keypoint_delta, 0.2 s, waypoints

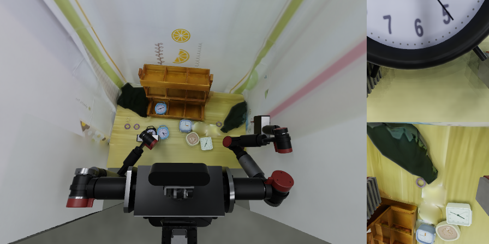R 411 965 283, 2 95 30, -1 30 -95, 70. L -210 1244 269, 0 100 9, 100 0 -2, 70. Camera 1267, 1 95 32, 100 -1 0

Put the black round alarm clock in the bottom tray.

R500500500501500500500500500 L497500510493499514503499492
